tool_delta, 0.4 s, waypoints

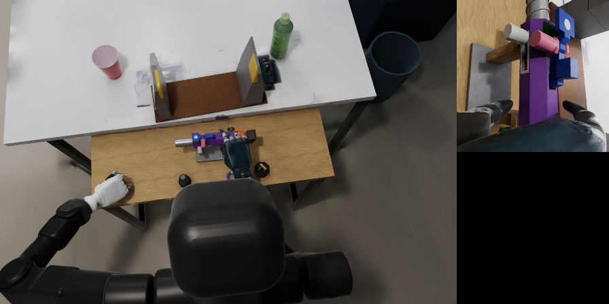R -36 1158 437, -55 60 58, -7 -72 69, 57, tips -19 89 159, -25 163 173, -25 101 110, -42 106 103, -57 111 98. L -392 1256 309, -16 86 48, 96 3 27, 64, tips 7 83 167, 3 156 184, 26 102 112, 42 102 104, 58 110 101. Camera 1219, -1 95 33, 100 1 0

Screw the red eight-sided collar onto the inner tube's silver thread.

R502501503499500500506t500500500i500499500 L501500500500500500506t500500500i500499500
